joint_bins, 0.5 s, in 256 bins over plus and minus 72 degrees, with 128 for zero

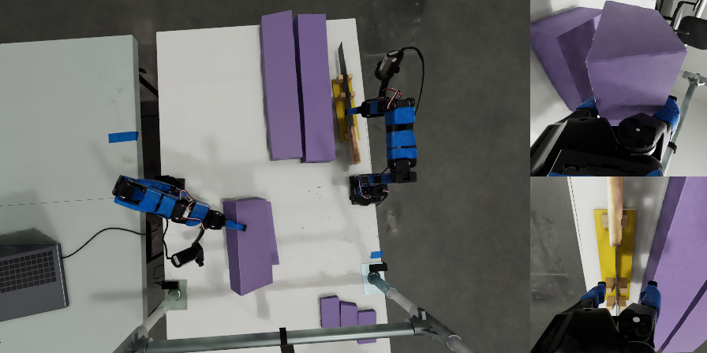R joints 88 -1 -8 81 94, 244 -290 124, 30 3 -95, -10 100 0, 45. L joints 22 -40 50 22 18, -97 88 151, -33 -79 -52, 4 -56 83, 60. Camera 5 4 717, 7 0 -100, -1 -100 0

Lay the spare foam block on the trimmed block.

128 129 126 129 128 107 128 126 129 127 128 88
